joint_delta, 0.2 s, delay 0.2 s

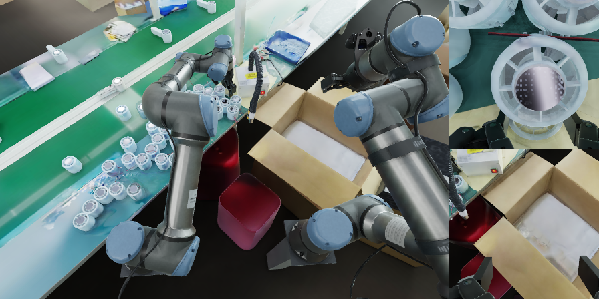R joints -73 -55 -112 -77 83 15, 375 -363 405, 45 0 -90, 0 -100 0, 87. L joints -105 -147 -53 -67 87 -134, 776 -49 8, 4 -7 -100, 87 49 0, 59. Camera -144 19 954, 51 -3 -86, -6 -100 0

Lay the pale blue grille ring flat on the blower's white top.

R500500500500500500501 L498528527446500500486
